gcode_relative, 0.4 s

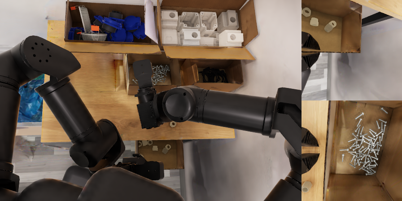R 372 -40 22, 32 -17 -93, 46 -83 31, 11. L 171 -105 -59, 22 -61 -76, -94 -34 1, 4. Camera 143 50 865, 26 -7 -96, 30 -94 15

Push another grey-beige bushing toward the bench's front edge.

T1 G91 G1 X-16.1 Y-8.4 Z-3.4 A-1.9 B2.3 C1.1 S10.8
T2 G91 G1 X0.4 Y0.0 Z0.2 A0.0 B0.0 C0.0 S0.0
